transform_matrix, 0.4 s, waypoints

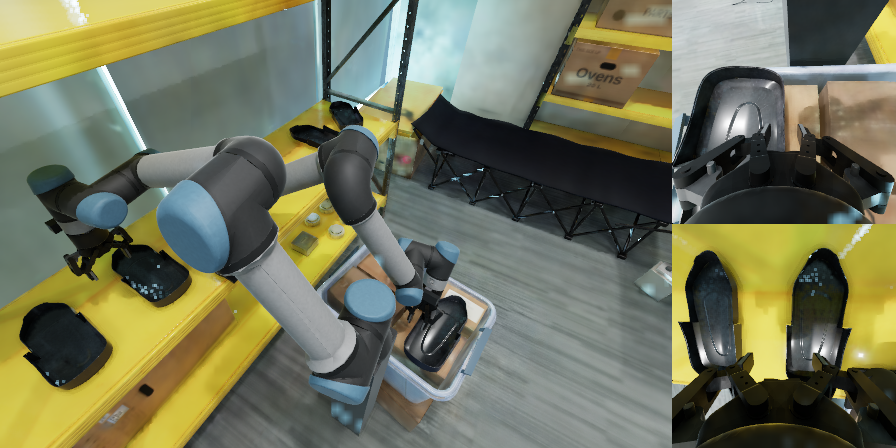R -259 403 153, -7 0 -100, 100 4 -7, 85. L 229 -346 -178, -48 -2 -88, 12 99 -8, 40. Camera -351 -385 848, 58 38 -72, 54 -84 0
right matrix: -0.035 0.997 -0.071 -0.259 0.999 0.035 -0.002 0.403 0.001 -0.071 -0.997 0.153; gripper: 0.085
left matrix: -0.868 0.120 -0.481 0.229 0.146 0.989 -0.016 -0.346 0.474 -0.084 -0.876 -0.178; gripper: 0.040

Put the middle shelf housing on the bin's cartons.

right matrix: -0.036 0.997 -0.071 -0.259 0.999 0.036 0.000 0.403 0.003 -0.071 -0.997 0.153
left matrix: -0.874 -0.170 -0.454 0.283 -0.112 0.982 -0.152 -0.265 0.472 -0.082 -0.878 -0.067
